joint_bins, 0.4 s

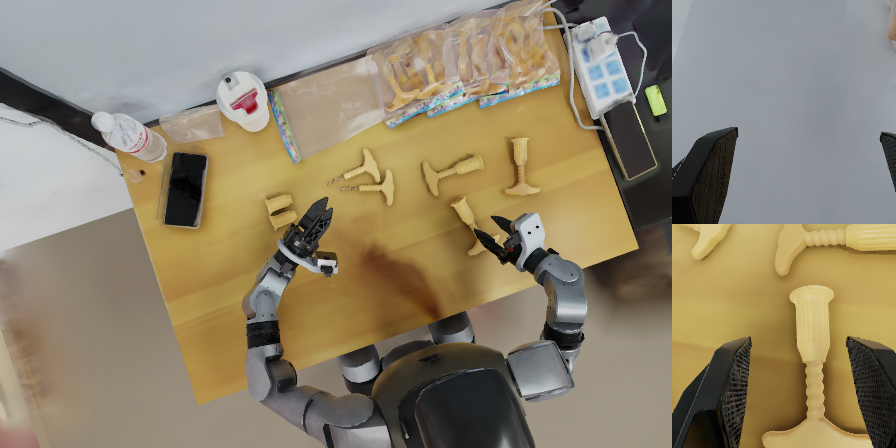R joints 13 -20 -38 -48 23 75 44, 204 -215 87, 72 33 -60, 23 -94 -25, 44. L joints -32 45 -27 22 72 -33 44, 336 71 152, 53 -82 23, 38 -1 -93, 68. Camera 271 85 978, 4 -2 -100, -33 -94 1

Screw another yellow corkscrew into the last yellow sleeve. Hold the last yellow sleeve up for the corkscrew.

done
